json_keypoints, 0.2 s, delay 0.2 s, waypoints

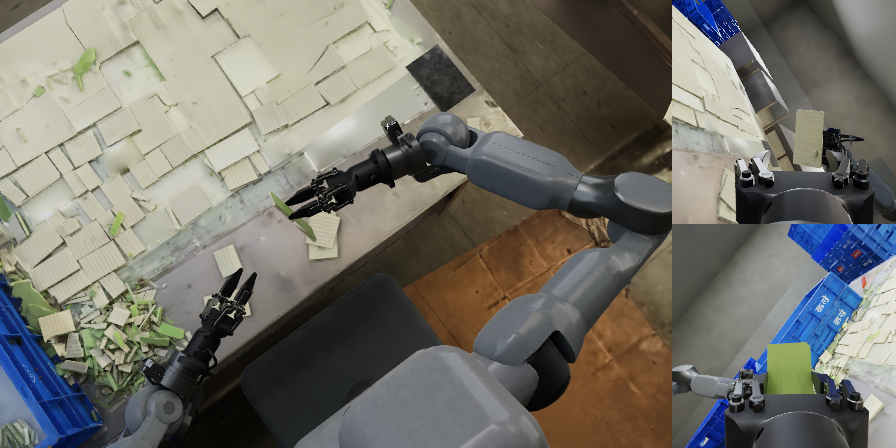R 417 -97 249, 19 98 -6, 60 -17 -78, 57. L 371 39 230, 41 -91 -4, -45 -24 86, 75. Camera 163 -12 1400, 16 -11 -98, -59 -81 0
{"right": {"points": [393.4, -214.9, 256.7, 393.6, -91.0, 279.5, 439.9, -103.8, 219.5]}, "left": {"points": [322.0, 148.0, 234.9, 350.0, 27.3, 270.8, 392.4, 50.0, 189.3]}}

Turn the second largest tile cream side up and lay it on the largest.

{"right": {"points": [375.8, -131.9, 276.3, 395.1, -19.4, 326.0, 428.7, -19.5, 269.0]}, "left": {"points": [306.1, 142.2, 235.5, 330.8, 36.4, 305.2, 378.1, 35.8, 222.9]}}
